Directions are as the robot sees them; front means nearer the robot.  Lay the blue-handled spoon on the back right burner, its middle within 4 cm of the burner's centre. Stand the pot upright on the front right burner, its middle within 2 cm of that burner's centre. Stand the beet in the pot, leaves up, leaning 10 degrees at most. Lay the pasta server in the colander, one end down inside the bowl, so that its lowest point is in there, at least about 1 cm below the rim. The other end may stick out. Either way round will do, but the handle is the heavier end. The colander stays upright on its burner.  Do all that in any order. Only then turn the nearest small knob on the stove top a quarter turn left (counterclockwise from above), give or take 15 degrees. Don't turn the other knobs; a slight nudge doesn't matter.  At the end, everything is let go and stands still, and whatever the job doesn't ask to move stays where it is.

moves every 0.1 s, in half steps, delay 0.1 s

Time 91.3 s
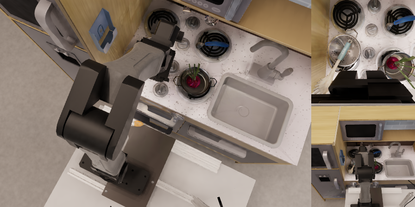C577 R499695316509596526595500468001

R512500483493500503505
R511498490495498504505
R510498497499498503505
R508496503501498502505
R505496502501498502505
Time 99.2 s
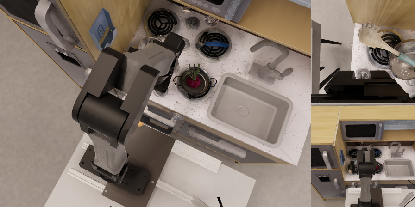C577 R502701312478597508530499595007

R504498505497496495500
R506498504497498495500
R506498504
R504498505
R504498503
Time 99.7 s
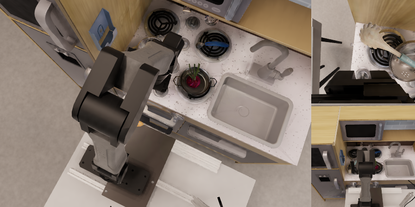C577 R502701312479598506529500596007

R504498503
R504498503
R504498503
R504498503
R504498503
R504498503
R504498503
R504500503
R504500503
R504498503
R504500503500500500514
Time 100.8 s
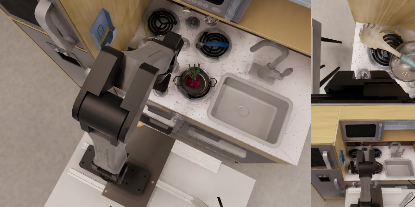C577 R502701312479598505529501596007

R504500503502498499512
R501498502502498499508
R492498502
R491498500503500505500
R491498500503500505500
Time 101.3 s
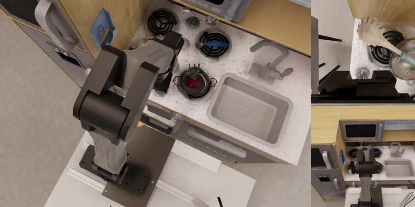C577 R503702312482598504529501596018

R489498501503500505500
R489498501
R493498499
R495498498
R496498497
hold
